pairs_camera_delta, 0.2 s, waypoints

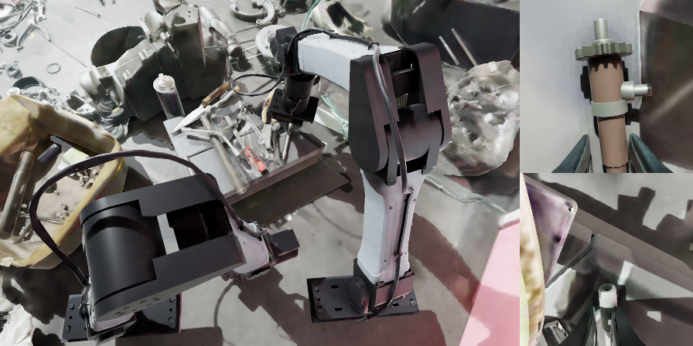R 73 -118 731, -3 40 92, 96 25 -8, 12. L -87 179 702, -35 10 93, 69 -65 33, 26. Camera 728, 3 -42 -91

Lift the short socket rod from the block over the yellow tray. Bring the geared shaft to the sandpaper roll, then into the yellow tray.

R: position x=+7 y=+13 z=+10 rotation rx=-2.0 ry=+0.6 rz=+0.1 grip=-12 | L: position x=-5 y=-2 z=+5 rotation rx=-0.7 ry=-0.8 rz=+0.3 grip=-26
